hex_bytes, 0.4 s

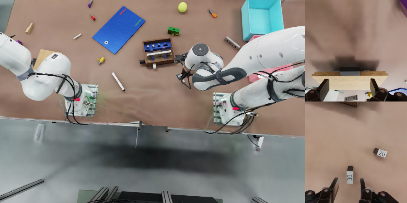R 220 960 377, 0 100 0, 91 0 41, 39. L -882 949 522, 69 71 -14, 19 0 98, 73. Camera 1035, 0 98 22, 100 0 0

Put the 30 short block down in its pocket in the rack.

7FD8028918008008008D1800800800800800800215
